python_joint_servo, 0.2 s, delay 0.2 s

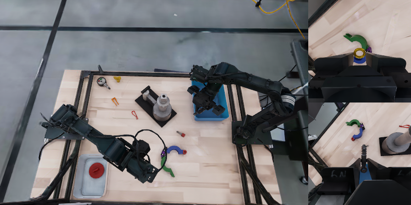R joints -24 87 79 -80 -27 -65, 50 -186 203, -38 23 -89, 73 66 -15, 15. L joints -30 111 110 -69 -9 -87, -209 64 209, -4 -36 -93, 53 78 -33, 21. Camera -297 23 1031, 42 1 -91, 3 -100 1
right.servo_j([-0.426, 1.518, 1.384, -1.389, -0.466, -1.141])
right.gripper.move(0.015)
left.servo_j([-0.518, 1.942, 1.915, -1.198, -0.164, -1.524])
left.gripper.move(0.021)

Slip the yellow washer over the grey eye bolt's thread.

right.servo_j([-0.391, 1.528, 1.391, -1.360, -0.539, -1.092])
right.gripper.move(0.000)
left.servo_j([-0.526, 1.954, 1.938, -1.199, -0.177, -1.607])
left.gripper.move(0.000)
